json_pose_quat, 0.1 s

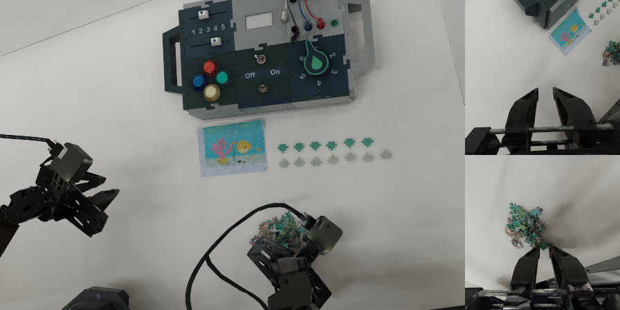R 142 -49 17, -2 24 -97, -62 -77 -18, 16. L 282 266 137, 24 -22 -94, -61 -79 3, 30. Camera 292 -200 859, 7 29 -95, 2 -96 -29
{"right": {"position": [0.142, -0.049, 0.017], "rotation": [0.110, -0.938, 0.324, 0.047], "gripper": 0.016}, "left": {"position": [0.282, 0.266, 0.137], "rotation": [0.067, 0.933, -0.319, 0.152], "gripper": 0.030}}

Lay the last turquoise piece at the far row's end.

{"right": {"position": [0.145, -0.047, 0.020], "rotation": [0.114, -0.936, 0.328, 0.047], "gripper": 0.010}, "left": {"position": [0.282, 0.265, 0.137], "rotation": [0.067, 0.934, -0.318, 0.151]}}
